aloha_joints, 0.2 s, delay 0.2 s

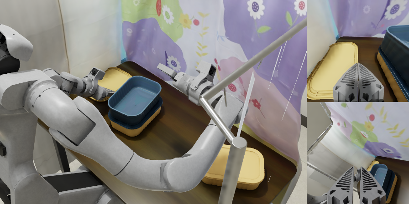R joints -43 -49 -16 -91 74 -64 50, 513 -48 375, 14 97 -17, 60 -22 -77, 24. L joints 89 18 2 -116 -30 46 21, 523 288 29, 73 7 -68, 9 -100 0, 0. Camera -289 -806 1255, 51 51 -69, 71 -70 0
[1.554, 0.312, 0.026, -2.020, -0.524, 0.801, 0.360, 0.00, -0.756, -0.847, -0.282, -1.582, 1.297, -1.117, 0.875, 0.20]

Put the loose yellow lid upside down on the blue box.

[1.684, 0.375, -0.013, -2.283, -0.536, 0.785, 0.327, 0.00, -0.736, -0.874, -0.343, -1.585, 1.362, -1.075, 0.831, 0.19]
